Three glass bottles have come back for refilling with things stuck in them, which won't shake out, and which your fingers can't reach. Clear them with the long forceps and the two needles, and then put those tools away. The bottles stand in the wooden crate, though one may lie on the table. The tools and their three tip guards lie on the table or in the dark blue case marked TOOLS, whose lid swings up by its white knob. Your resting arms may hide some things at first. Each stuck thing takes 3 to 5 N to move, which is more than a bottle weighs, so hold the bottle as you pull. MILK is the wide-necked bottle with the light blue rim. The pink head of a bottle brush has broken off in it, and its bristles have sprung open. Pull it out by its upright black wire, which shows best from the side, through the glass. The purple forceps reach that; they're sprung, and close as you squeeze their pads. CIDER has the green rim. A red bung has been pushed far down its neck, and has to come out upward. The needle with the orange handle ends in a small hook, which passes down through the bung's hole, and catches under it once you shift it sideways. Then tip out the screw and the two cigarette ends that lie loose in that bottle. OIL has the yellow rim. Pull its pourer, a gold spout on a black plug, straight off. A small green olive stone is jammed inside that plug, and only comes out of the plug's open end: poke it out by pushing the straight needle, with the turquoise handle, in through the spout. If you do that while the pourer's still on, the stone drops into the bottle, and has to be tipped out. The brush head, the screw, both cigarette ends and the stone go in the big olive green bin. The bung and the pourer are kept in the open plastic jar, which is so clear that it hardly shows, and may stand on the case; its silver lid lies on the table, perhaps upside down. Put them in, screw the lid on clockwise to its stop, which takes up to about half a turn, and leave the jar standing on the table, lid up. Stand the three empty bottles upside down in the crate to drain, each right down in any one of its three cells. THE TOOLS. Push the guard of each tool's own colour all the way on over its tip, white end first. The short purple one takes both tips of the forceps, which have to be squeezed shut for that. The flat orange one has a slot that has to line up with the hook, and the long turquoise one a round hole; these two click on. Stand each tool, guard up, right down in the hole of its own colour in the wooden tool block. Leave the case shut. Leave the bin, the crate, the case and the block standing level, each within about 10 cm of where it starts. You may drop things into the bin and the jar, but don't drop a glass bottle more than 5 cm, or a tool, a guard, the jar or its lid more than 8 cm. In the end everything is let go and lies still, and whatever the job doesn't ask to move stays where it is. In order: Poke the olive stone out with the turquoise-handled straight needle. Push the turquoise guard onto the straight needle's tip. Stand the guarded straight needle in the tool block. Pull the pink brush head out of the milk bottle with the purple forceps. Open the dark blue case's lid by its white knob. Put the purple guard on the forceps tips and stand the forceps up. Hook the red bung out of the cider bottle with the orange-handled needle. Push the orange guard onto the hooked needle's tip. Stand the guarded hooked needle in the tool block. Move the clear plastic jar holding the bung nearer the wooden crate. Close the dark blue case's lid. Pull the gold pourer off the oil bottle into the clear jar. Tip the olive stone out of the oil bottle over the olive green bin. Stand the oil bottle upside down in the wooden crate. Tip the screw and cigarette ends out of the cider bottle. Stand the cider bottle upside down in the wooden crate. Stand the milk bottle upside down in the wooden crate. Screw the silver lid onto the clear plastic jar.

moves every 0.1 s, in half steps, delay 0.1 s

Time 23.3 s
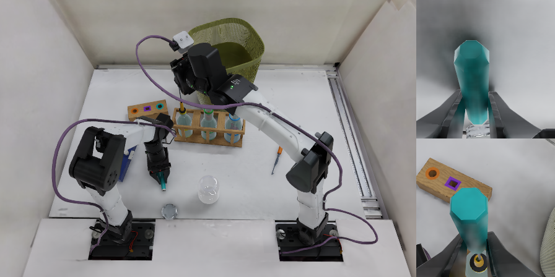C560 R474654391438535570575500567015 L456736338504598480598500519014

R498498496
R498498496
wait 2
R501502498
R501506498
R501512498
R501510498
R501502498
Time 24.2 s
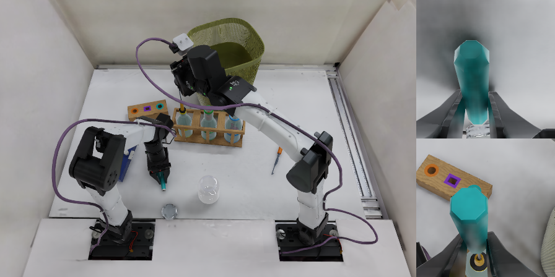C560 R474657391438537570575500567015 L456736338504598480598500519014

R501498498
R502496497
R504494498
R502492497
